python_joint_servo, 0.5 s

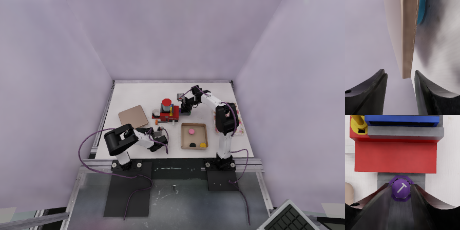R joints 19 118 89 -38 -46 -59, 391 -63 88, 2 76 -64, 100 -3 -1, 25. L joints -61 98 30 -23 -76 1, 225 243 68, 84 48 -25, -22 -11 -97, 40. Camera -164 14 945, 51 -1 -86, 0 -100 1
right.servo_j([0.338, 2.067, 1.546, -0.670, -0.808, -1.033])
right.gripper.move(0.025)
left.servo_j([-1.060, 1.706, 0.525, -0.403, -1.320, 0.010])
left.gripper.move(0.040)

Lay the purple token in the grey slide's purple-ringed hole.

right.servo_j([0.337, 2.074, 1.526, -0.642, -0.804, -1.033])
right.gripper.move(0.012)
left.gripper.move(0.038)
